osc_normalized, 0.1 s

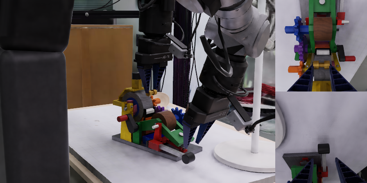R 289 -172 67, -8 29 -95, -96 -28 0, 43. L 289 25 163, -1 1 -100, -96 -29 0, 30. Camera -261 -909 385, 47 86 -21, 88 -48 0

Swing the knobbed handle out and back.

[0.000, 0.000, 0.000, 0.000, 0.000, 0.000, 0.16, 0.001, 0.001, -0.003, 0.000, 0.000, 0.000, 1.00]
